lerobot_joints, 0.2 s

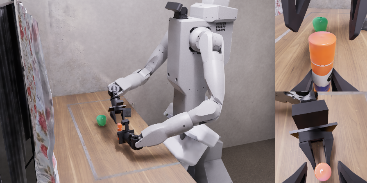R joints -33 -14 50 82 3 -34 56, 561 173 142, 1 71 -71, 100 -2 0, 45. L joints 16 37 -33 -68 32 -18 65, 561 176 65, 19 -97 -18, -98 -19 0, 26. Camera 981 1716 918, -31 -89 -34, -94 33 0
{"right_j1.pos": -33.2, "right_j2.pos": -14.2, "right_j3.pos": 50.2, "right_j4.pos": 81.5, "right_j5.pos": 3.1, "right_j6.pos": -34.1, "right_j7.pos": 56.2, "right_grip.pos": 51, "left_j1.pos": 16.0, "left_j2.pos": 36.6, "left_j3.pos": -33.0, "left_j4.pos": -68.2, "left_j5.pos": 32.1, "left_j6.pos": -17.7, "left_j7.pos": 65.1, "left_grip.pos": 29}

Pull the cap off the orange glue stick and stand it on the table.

{"right_j1.pos": -32.4, "right_j2.pos": -13.8, "right_j3.pos": 50.3, "right_j4.pos": 79.8, "right_j5.pos": 3.1, "right_j6.pos": -32.3, "right_j7.pos": 55.3, "right_grip.pos": 50, "left_j1.pos": 16.0, "left_j2.pos": 36.6, "left_j3.pos": -33.0, "left_j4.pos": -68.2, "left_j5.pos": 32.1, "left_j6.pos": -17.7, "left_j7.pos": 65.1, "left_grip.pos": 0}
